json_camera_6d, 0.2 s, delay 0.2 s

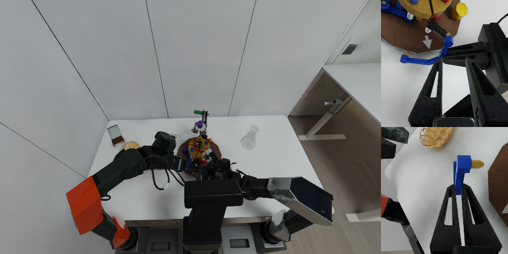R 2 180 717, -81 -13 57, 58 -20 79, 6. L -26 139 661, 56 18 81, 80 13 -58, 23. Camera 831, -2 -62 -79
{"right": {"position": [0.002, 0.180, 0.717], "rotation": [-0.012, -0.971, -0.240, 0.584, -0.202, 0.786], "gripper": 0.006}, "left": {"position": [-0.026, 0.139, 0.661], "rotation": [0.205, -0.976, 0.070, 0.802, 0.127, -0.583], "gripper": 0.023}}

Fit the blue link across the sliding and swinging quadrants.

{"right": {"position": [0.006, 0.177, 0.719], "rotation": [0.022, -0.980, -0.196, 0.559, -0.150, 0.815], "gripper": 0.000}, "left": {"position": [-0.033, 0.137, 0.666], "rotation": [0.203, -0.979, 0.031, 0.780, 0.143, -0.609], "gripper": 0.041}}
